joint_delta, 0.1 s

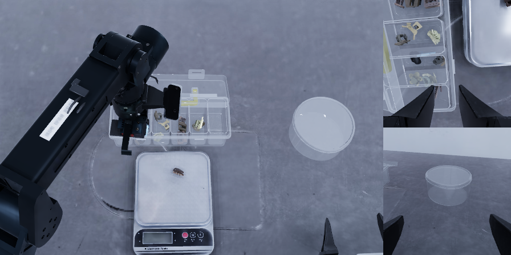R joints 0 1 1 -13 -5 -3, 238 -291 112, 97 8 -22, 9 -99 4, 88. L joints -28 134 134 -85 -1 66, 422 100 93, 5 -1 -100, -100 5 -5, 23. Camera 8 14 892, 46 -3 -89, 2 -100 4

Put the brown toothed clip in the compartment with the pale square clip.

R500500500500500500501 L458483488495500517499
